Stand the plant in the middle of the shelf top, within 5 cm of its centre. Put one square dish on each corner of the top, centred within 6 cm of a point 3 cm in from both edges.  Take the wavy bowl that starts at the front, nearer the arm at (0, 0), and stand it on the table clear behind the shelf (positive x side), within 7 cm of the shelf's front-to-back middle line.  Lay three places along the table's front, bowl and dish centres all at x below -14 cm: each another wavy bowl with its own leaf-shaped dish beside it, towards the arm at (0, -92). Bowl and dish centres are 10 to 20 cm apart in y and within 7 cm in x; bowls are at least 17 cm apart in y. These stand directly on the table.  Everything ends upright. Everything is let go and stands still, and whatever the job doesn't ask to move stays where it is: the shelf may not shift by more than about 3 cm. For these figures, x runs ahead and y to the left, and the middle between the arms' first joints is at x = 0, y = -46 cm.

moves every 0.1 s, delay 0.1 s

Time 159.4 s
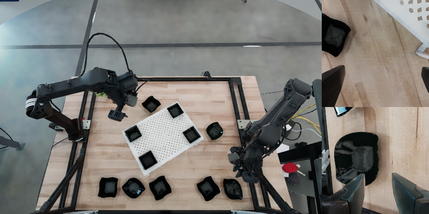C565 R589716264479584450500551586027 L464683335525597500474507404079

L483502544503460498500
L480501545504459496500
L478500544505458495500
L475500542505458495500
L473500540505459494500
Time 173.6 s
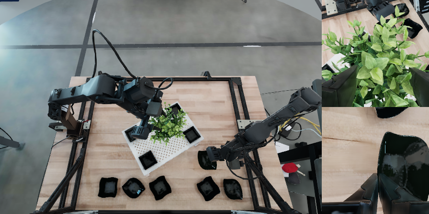C565 R563710277466591476408462487002 L503647302565574484471504404052

R454499459498478505499
R454504460498479506499
R456508464497481507499
R462509469497483507499
R472510477498487505499
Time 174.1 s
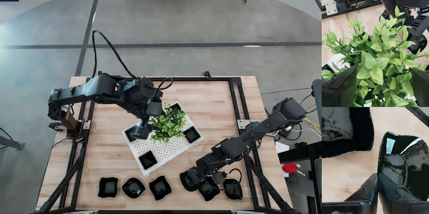C565 R539713257469585458424452457002 L503647302565574484471504404052

R483507486499492503499
R493502494499497501499
R498500499
hold
hold
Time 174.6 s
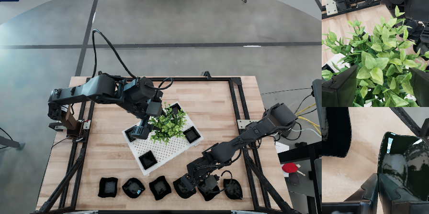C565 R535715254470584455428449453002 L503647302565574484471504404052

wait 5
R500505499 L500506500500500502490
R500512500 L500511500500500504490
R500516500 L500516500500500506490
R500516500 L501517500501500506490
R500515500 L500517499501500506490
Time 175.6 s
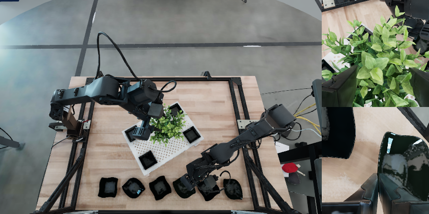C565 R535720254470584455428449453002 L503652302560578484471503404052

R499515500 L500516500501500506490
R499515500 L500516500501500506490
R500510500 L501512501500500504490
R500506500 L501507500
R500505500 L500505500
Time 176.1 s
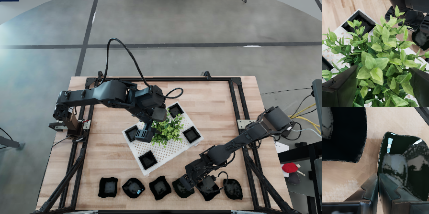C565 R535725253470584455428449453002 L503658302554583485471501404052

R501504501501500500527 L500504500500500500529
R501502501501500500527 L500502500500500500529
R500500500500500500520 L500501499500500501525
L500501500500500501506
hold
